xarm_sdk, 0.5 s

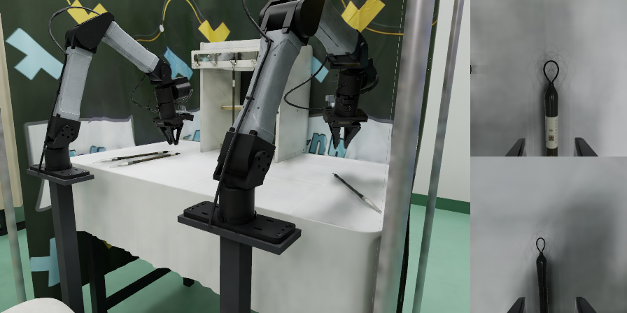R 434 -344 96, 25 14 -96, 54 -84 2, 24. L 377 234 55, 21 -1 -98, -1 -100 1, 25. Camera -443 -601 237, 81 55 -20, 57 -82 1
right.set_servo_cartesian([434.2, -343.9, 96.1, 178.8, -16.7, 33.3])
right.set_gripper_position(212)
left.set_servo_cartesian([376.6, 233.6, 54.7, 179.5, -11.9, -0.3])
left.set_gripper_position(213)

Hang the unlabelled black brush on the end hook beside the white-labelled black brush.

right.set_servo_cartesian([422.4, -349.8, 87.5, 180.7, -12.7, 34.2])
right.set_gripper_position(208)
left.set_servo_cartesian([376.3, 233.7, 54.7, 179.5, -11.9, -0.3])
left.set_gripper_position(210)
